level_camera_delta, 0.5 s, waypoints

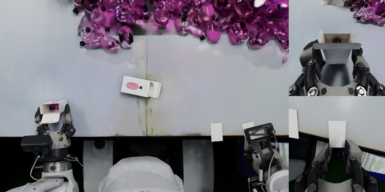R 312 850 -232, -10 93 36, 97 0 26, 30. L -264 815 -130, -7 21 98, 100 -1 8, 59. Camera 863, -1 99 -12, 100 1 0

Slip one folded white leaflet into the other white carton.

R500492535500500500497 L510404479498508501516
